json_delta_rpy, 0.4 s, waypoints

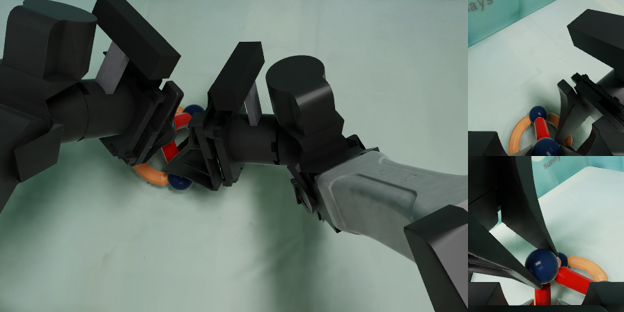R 246 69 40, 8 94 -34, 85 -24 -47, 29. L 273 92 87, 43 -54 -72, -69 -72 12, 30. Camera 85 -15 649, 28 3 -96, 9 -100 0

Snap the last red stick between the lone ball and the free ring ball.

{"right": {"position": {"x": 1.3, "y": 1.6, "z": 5.8}, "rotation": {"roll": 0.9, "pitch": -0.8, "yaw": 0.3}}, "left": {"position": {"x": -0.1, "y": -1.7, "z": -0.2}, "rotation": {"roll": -0.3, "pitch": -0.2, "yaw": -0.3}, "grip": 0.00}}
